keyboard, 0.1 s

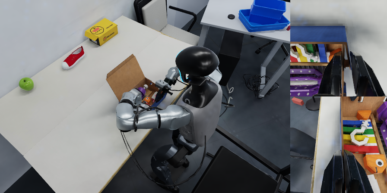R 66 893 627, -51 55 -66, -77 4 63, 3. L -43 896 534, 1 100 0, -62 0 -78, 11. Camera 958, 0 81 59, 100 0 0

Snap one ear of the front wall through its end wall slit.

R> x3 L> x10
